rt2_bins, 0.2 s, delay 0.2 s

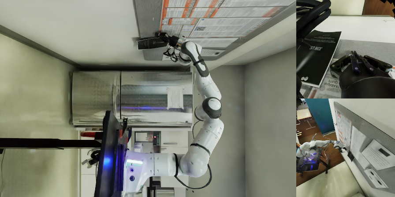R 883 36 1191, 47 3 -88, -38 91 -17, 7. Camera -6 850 1141, 41 -91 -1, 1 -1 100

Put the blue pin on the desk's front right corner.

0 112 120 126 130 134 131 255
